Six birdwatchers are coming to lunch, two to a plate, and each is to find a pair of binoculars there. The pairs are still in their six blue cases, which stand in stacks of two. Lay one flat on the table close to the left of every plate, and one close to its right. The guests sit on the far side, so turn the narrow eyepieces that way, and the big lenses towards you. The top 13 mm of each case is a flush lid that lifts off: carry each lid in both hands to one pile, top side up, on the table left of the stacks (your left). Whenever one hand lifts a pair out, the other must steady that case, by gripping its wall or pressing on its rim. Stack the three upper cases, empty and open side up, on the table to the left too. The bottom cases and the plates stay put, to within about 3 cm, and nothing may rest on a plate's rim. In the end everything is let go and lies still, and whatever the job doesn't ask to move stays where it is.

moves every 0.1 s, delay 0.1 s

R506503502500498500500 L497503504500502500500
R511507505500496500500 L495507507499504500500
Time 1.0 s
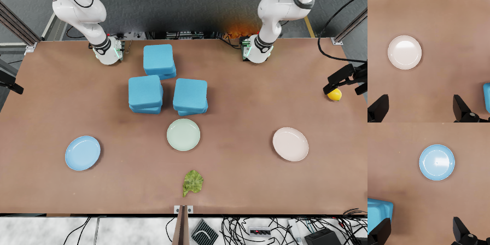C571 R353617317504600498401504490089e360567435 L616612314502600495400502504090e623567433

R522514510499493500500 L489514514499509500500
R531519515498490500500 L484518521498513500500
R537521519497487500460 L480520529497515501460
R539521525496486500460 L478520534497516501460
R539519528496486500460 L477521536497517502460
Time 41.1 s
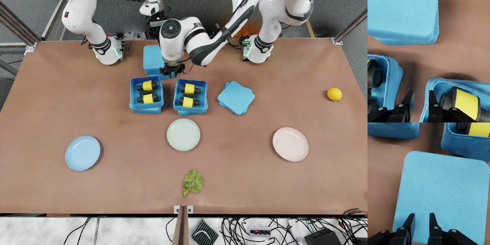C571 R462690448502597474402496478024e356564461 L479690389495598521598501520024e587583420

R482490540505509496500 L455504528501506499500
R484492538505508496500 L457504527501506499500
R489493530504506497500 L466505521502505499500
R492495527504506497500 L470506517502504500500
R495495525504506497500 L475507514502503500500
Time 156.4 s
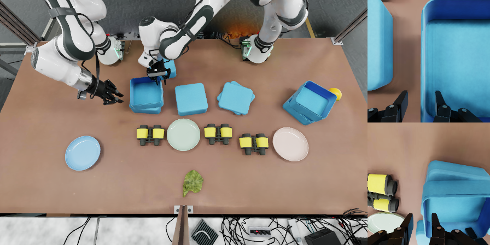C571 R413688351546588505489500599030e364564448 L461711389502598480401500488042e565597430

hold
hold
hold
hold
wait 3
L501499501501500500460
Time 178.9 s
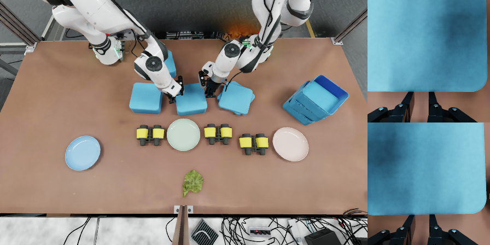C571 R480723368517598504514502401024e393584415 L532724375481598497485500599024e599572430

R542468510499506495500 L503467492499507504500
R548472515499509494500 L509475492499510505500
R552478518499510494500 L513482495499511506500
R555483520499511494500 L514488496500512507500
R556486518498511494500 L514490496500512507500
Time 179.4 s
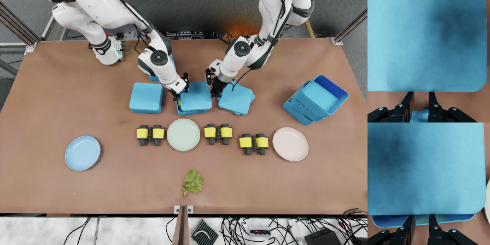C571 R488716370519598502505502400024e395583417 L540717372481598499494500600024e605569434

R558490516498512494500 L515490494500512507500
R560493514498512494500 L515490494500513507500
R563496512498512494500 L517489494500513508500
R566499511498512494500 L518489494500514508500
R568500510497513493500 L519490494500514508500
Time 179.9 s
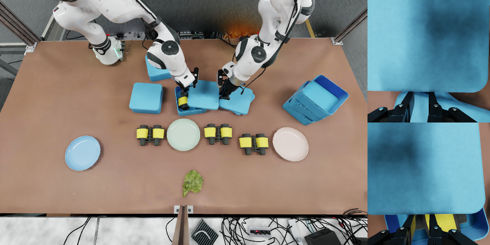C571 R501713376520598499488501401024e400584421 L553718370477597503510500599024e609568435

R570501509497513493500 L519490495501515508500
R571500508497513493500 L518490496502515508500
R571499506497513493500 L518490497502515508500
R571498504497514493500 L517490497502514508500
R569498503497514493500 L515491498502514508500
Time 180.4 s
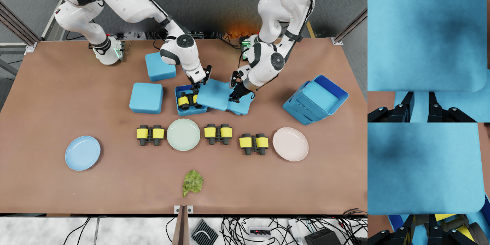C571 R518713381522597494471501404024e410590423 L568718366474596508528500596024e613567435

R568497502496514493500 L513491499503515509500
R568497500496513493500 L512492499504515509500
R568496499496513494500 L511492499504516509500
R568496497495513494500 L511493500504516508500
R568495496495514493500 L511495501505516507500
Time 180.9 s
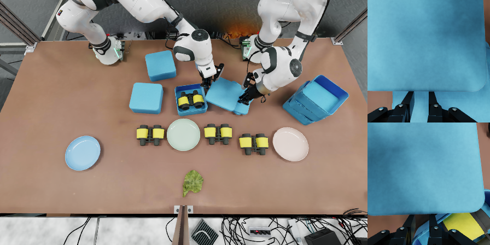C571 R535714385522597490454501411024e420598427 L581718363471595513543501590024e617567434

R569495496494513493500 L511497502506517507500
R567495496494513493500 L510498503506517507500
R565494495494512493500 L509501504507517507500
R561495496494512493500 L508505505507516506500
R558495497493511493500 L507508507508516506500
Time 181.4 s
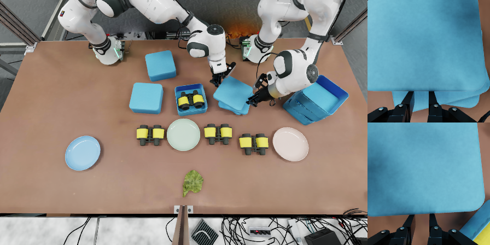C571 R550715389521597485439500421024e429609432 L593715360470594518557502582024e620567432

R546503496493508493500 L501517509507513506500
R536510496493505493500 L496525511507510505500
R527514493494502494500 L490529512507507505500
R521513491494500494500 L487530511506505504500
R520510489494499494500 L487529509505505504500
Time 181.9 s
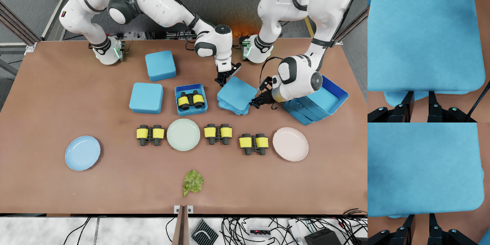C571 R558721393520596481432500427024e435619435 L598720360471593524564500577024e621569426

R519509488494499494500 L487528507504504504500
R516506492494499494500 L488524504504504505500
R514505495494499494500 L490520501503503505500
R509502501495499495500 L495514496503503505500
R504499507495498495500 L499510492503502505500
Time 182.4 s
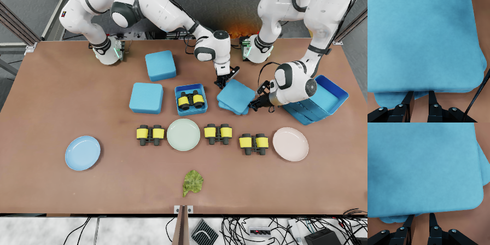C571 R559727392521596480431500427024e436622434 L599726360472593526566499575024e621572420

R497496511495498496500 L503504490502502505500
R490492515496498497500 L507500487502502505500e512507487
R486478517497498499500 L509486487502502505500e512501497
R484464518 L509473487502502504500
R486464513 L504476490501502504500
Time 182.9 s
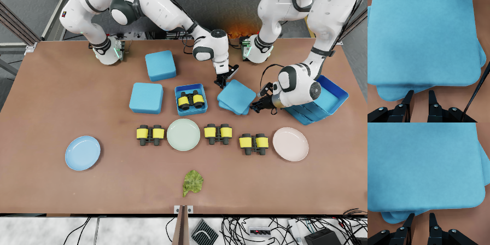C571 R559726394525594478432501427024e436620436 L602725357471592527566499575024e622573419

R488470510 L499481494500502503500
R488483507 L496488499
R488492507 L496494501
R490496506 L497497502
R492495506 L497497502
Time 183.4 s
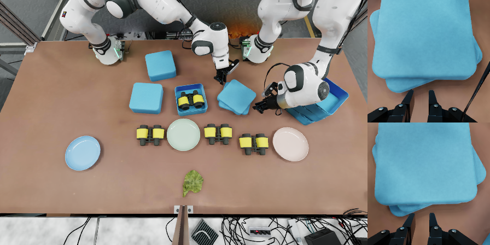C571 R558719395525594478432501427024e433613437 L603720354470591527566500575024e623572420

R494494506 L498497501
R495495505 L499498500
R497497503 L500498499
R498500500 L501498499
R500502499
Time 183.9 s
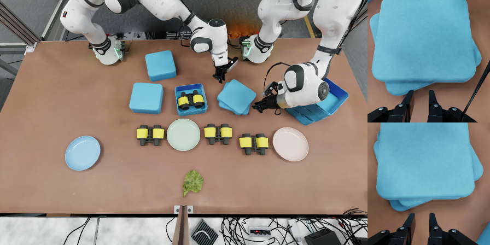C571 R556717397525594477433499426024e433610439 L602720355469591528567500575024e624572421

R501503499
R502502499
R503501500
R503501500
R503501500
R503501500
R503501500
R503501500
R497499499 L494499500
R490497498501499500500 L488497501500498500500
R476493496501497500500 L477493502500497499500
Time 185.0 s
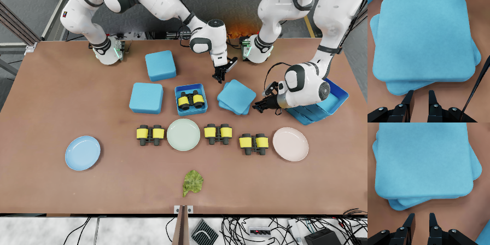C571 R556717397525594476433499426024e432609439 L602719355468591528567500574024e624572421

R463490496501495500500 L468490503500494499500
R451487497501493501500 L460489505499493498500
R443486499501492502500 L456489506499492499500
R439487501500492502500 L455492507498491499500
R437489502500491502500 L456496507498490499500
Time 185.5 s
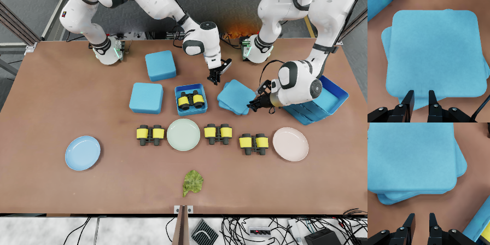C571 R546716393527594477435501424024e427602437 L592716356469591528566499575024e621571423

R437492503500491502500 L457499507498490499500
R437494503500491502500 L457501507498489499500
R438494502500491501500 L456501507498489499500
R439494501500491501500 L456501507498489500500
R440493500500491501500 L457501507498490500500
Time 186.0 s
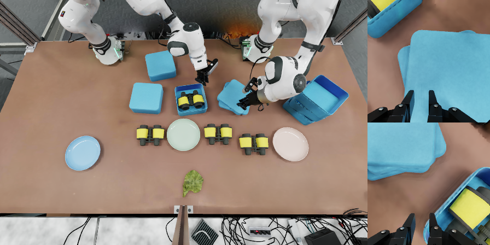C571 R528715391528594480441500420024e417590435 L576715358469592524560499580024e617570426

R441493499500491501500 L457501507498490500500
R441492499500491501500 L458501507498490499500
R442492499500492501500 L457501506498489499500
R442492500500492501500 L457502506498489499500
R442492500500492501500 L457502506499489500500
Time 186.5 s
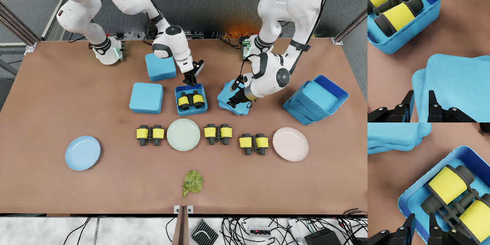C571 R510715389529594482447500415024e407582433 L561715360470593520554499584024e614570427

R443492500500492500500 L457503506499490500500
R443491500500493500500 L456504505499490500500
R443491499500493500500 L455505504499490500500
R443491499500493500500 L454506503500489500500
R444491499500493500500 L453507501500490500500
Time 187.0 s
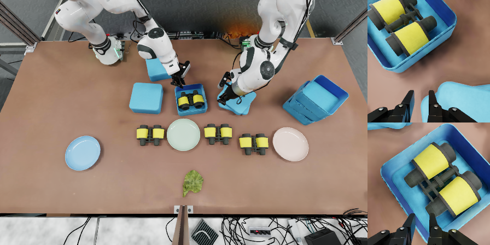C571 R492715387531594485455500411024e396577432 L547713363470594516548500588024e610570428

R444491498499493500500 L453509500500490500500
R444492497499493500500 L453510499500490500500
R444492497499494501500 L454511500500491499500
R444492496498494501500 L454511500500491499500
R444492496498494501500 L454511499500491498500
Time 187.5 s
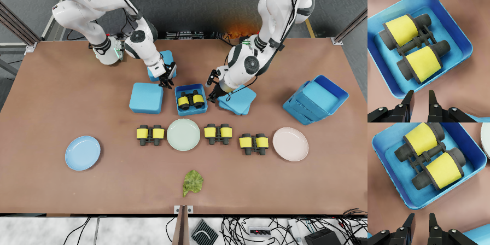C571 R474714386532594489461502408024e386572432 L532713365469594513540500592024e606571427

R444492496497493501500 L454511499500491499500
R444492496497493501500 L454511499500492499500
R444493495497493501500 L455511499500492499500
R445493496498493502500 L455511498499492498500
R447492497498493502500 L455511498499491498500
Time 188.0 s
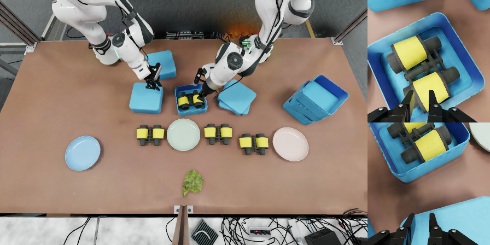C571 R456714383534593490468502405024e379568437 L517712367470595511534500594024e600574425

R449491497499493502500 L455512498499491498500
R450490498498493501500 L455512498499491498500
R450490498499493501500 L455512497500491498500
R450490497499493500500 L455512497500491499500
R451489497499493500500 L455513497500492499500
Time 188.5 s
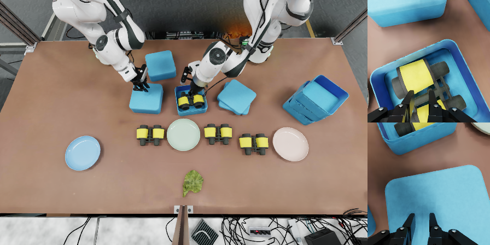C571 R437714381533594492475501403024e377566446 L502712369471595508526500597024e593578424

R452489497499493499500 L456513498500492498500
R453489497499493499500 L456513498500492498500
R454490498499493498500 L455513499500492498500
R455491498499493498500 L455512500500492497500
R455494498499493498500 L455512500500492497500
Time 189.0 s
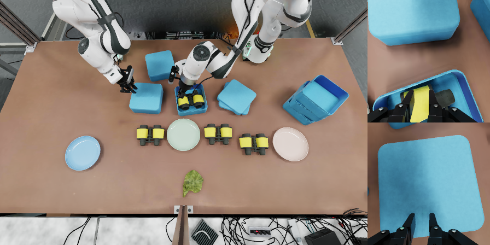C571 R419714379532595495482501402024e375565452 L487712370471596505519500598024e586582423

R455497498499493498500 L455512500500492497500e471526494
R459502498499493499500 L458515499500492498500e471527493
R462507499499492499500 L461518498500493498500
R474515500500493499500 L470528497500494498500
R484523502500494499500 L478536497500495498500
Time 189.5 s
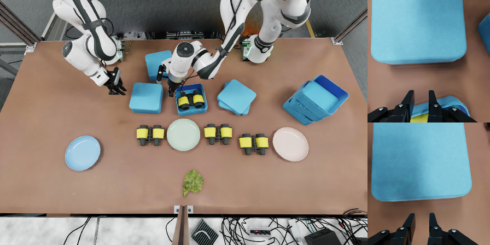C571 R402716377533594495487499401024e372565452 L473712372473596503512500599024e578588422

R497526501501496498500 L484539497500496498500
R506528500501497498500 L487538496500497499500
R515522498501498498500 L485529495
R521514494500499497500 L483521495499497500500
R523507493500499497500 L484515496498497500500
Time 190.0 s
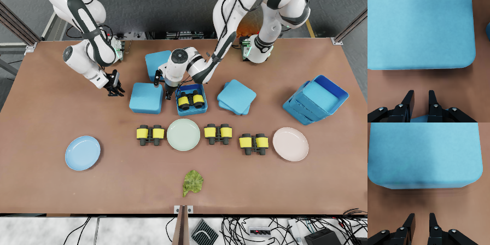C571 R399723379532595497490500400024e371565444 L470721372475597504511498599024e573594420

R523503493499499497500 L485512497498498500500
R521502494 L487511498
R520501494 L488512498
R519502495 L490513497499497499500
R519502495 L490513498499497499500
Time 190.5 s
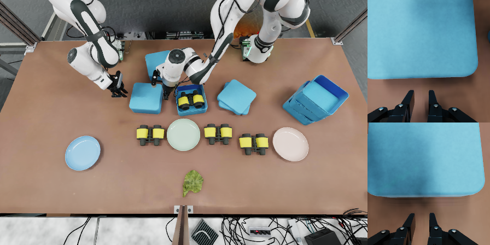C571 R403724378533595497492500400024e371566440 L466721372474596503511499599024e571596420

R519502495 L490514498499497499500
R517502496 L491513498
R515502496 L493513498
R513502497 L495513498
R511502497 L496513498
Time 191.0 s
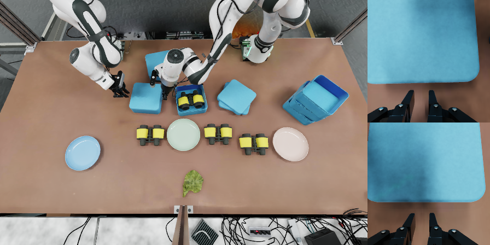C571 R405724378533594497493499400024e371566439 L464721372473596503511500599024e570597420

R511502496 L496513498
R511502496 L496513498
R510502497 L496512499
R507502498 L496509500
R503502499 L497504499
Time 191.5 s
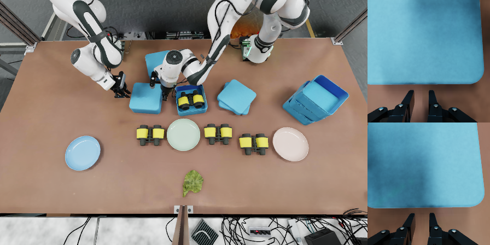C571 R408724377534594497491499400024e372567438 L464724372474597502509500600024e569598420

hold
L501497498
R498499500 L502497499
R498498500 L502498501
R498498500 L502498501
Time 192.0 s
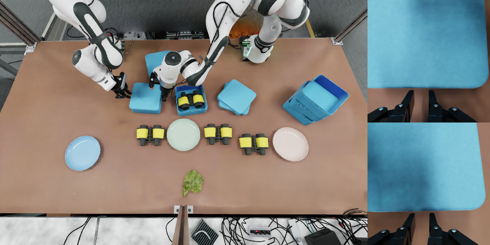C571 R409725377534594497491500400024e371567437 L463725371474597502508500600024e568600420

R498498500 L502498501
R498498500 L502498501
R498498500 L502498501
R498498500 L502498501
R498498500 L502498501
R504498500 L502498501
R510497500 L502498501
R515497499 L501499501
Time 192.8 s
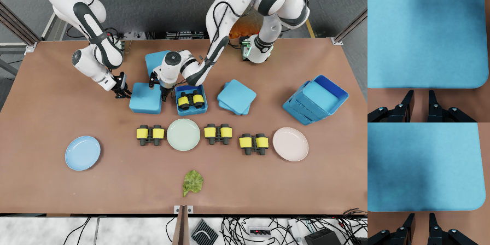C571 R409725377534594497491500400024e372567437 L463725371474597502508501600024e568600420

R520498499 L500500502
R521499500 L496500502
R522500500 L491500502
R519500501 L486500503
R518501502 L481500503
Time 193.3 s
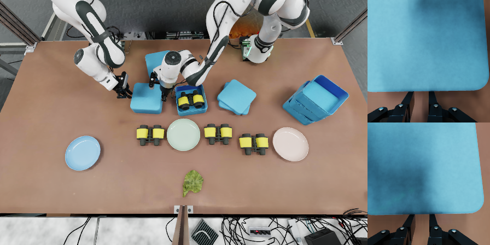C571 R411724376534594495493498400024e372567437 L463725371475597502508501600024e568600420

R515501502 L478500503
R513501502502502499500 L475500503
R513496502502502499500 L475496503
R513491502502502499500 L475491503
R514481502502502499500 L476482504
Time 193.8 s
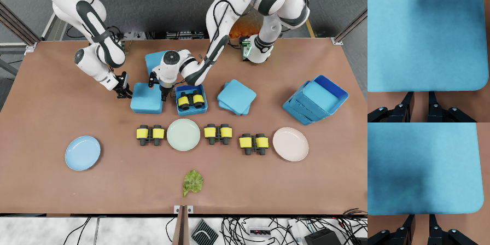C571 R411724376534594495492498400024e372567437 L463724371477597502508500600024e568599420

R516471502 L478473505
R526467503 L487470505500501503500
R536466504502502499500 L496470507500502504500
R550471505502502499500 L508478508500503505500
R561478508502503499500 L519485509500504506500
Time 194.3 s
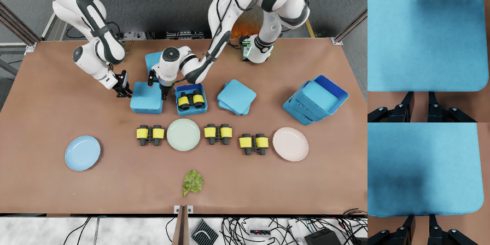C571 R414719375533594495490498401024e373566442 L465718370478597502508500600024e571596421

R567484508502502499500 L524490510500505506500
R569488506501503499500 L526492509501504507500
R570491504501503499500 L526492508501504508500
R567494503502503499500 L524491507502503509500
R569498502502503498500 L525491507502503509500
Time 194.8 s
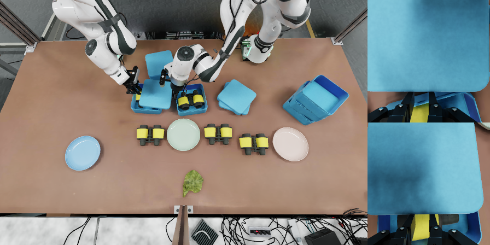C571 R430714377532594493487497401024e375566446 L481717370478598503513500599024e579587422

R570500502503503497500 L526491506501503508500
R567502501503503497500 L524490506501503508500
R568503501503503497500 L525490506501503508500
R569503501502504498500 L526489505501504508500
R564502501502504497500 L521489505500503507500
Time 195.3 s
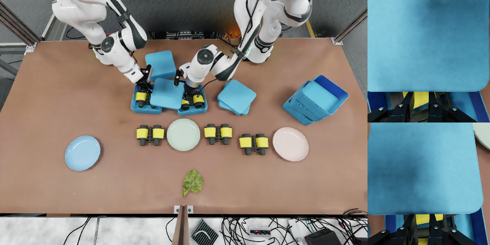C571 R447713378532595493483498401024e378567440 L498718369475597505516499599024e588581422

R565502500501504497500 L521489504500503507500
R565502499501503497500 L521489505500503507500
R560502498501503498500 L516489504500503507500
R563501498501504497500 L518489504500503507500
R565502497501504497500 L519489503500503507500
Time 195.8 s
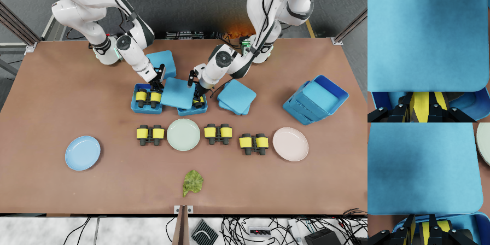C571 R463713380531595492480499402024e382570434 L514718369473596507520498598024e597576423

R563502497501504497500 L516489504500503506500
R565502497501504498500 L518489504499503506500
R566503497501504498500 L518489504499503506500
R566503497500504498500 L517488504500503507500e517490510
R568503496500504498500 L519488504500504507500
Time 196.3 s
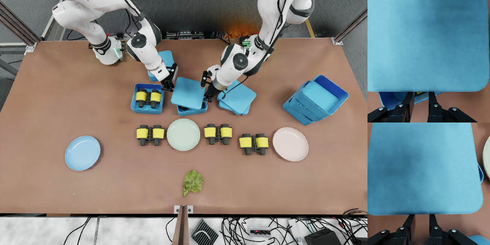C571 R480712380532594492476499403024e388574430 L530719368472595508523498597024e603573425

R569503496500504498500 L519488503500504507500
R568503495500504499500 L518488503500504506500
R568504496500504499500 L518488504500504506500
R568505496500504499500 L518487505501504506500
R566505496499504499500 L516486505501504506500
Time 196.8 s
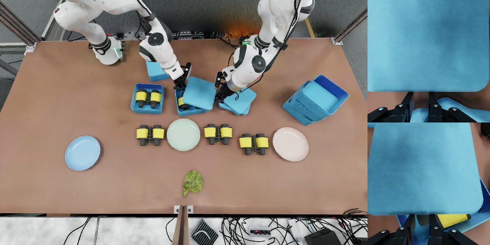C571 R497712381532594491472500404024e397578429 L547719367470595509527499596024e609570428

R567505495499504499500 L517486504501504507500
R568505494499504499500 L518486504501504507500
R567505493499504499500 L516487503501504507500
R568506492498504498500 L517487503501504507500
R568507492498504498500 L517487503501504507500
